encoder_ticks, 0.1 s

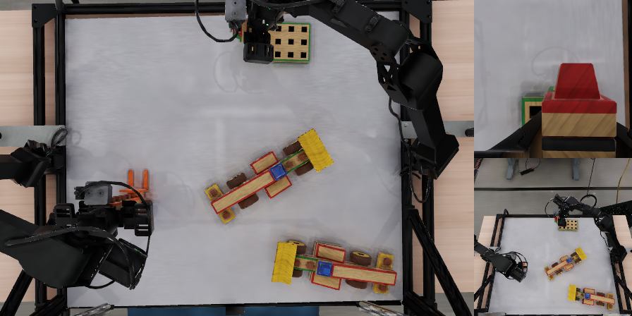R joints -38 135 120 -63 -8 -35, 295 -44 72, 1 26 -97, 100 -4 0, 31. L joints -31 89 73 -82 -11 -121, -94 241 139, 23 0 -97, 1 100 0, 40. Camera 0 -11 858, 0 0 -100, -1 -100 0
1613,3579,3416,1328,1952,1648,31,1701,3058,2877,1117,1921,671,40

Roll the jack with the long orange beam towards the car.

1613,3579,3416,1328,1952,1648,0,1699,3058,2877,1117,1921,670,0
